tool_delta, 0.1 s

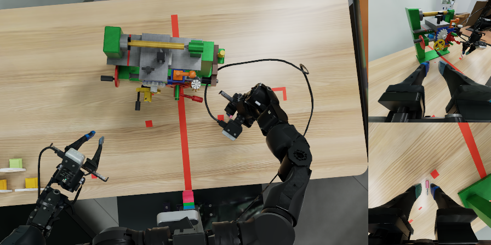R 144 1437 137, -26 95 -15, -81 -13 57, 18. L -223 1245 68, 50 25 83, 86 0 -52, 21. Camera 1470, 0 100 8, 100 0 0

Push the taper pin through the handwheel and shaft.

R500500509500500500501 L500500500500500500501
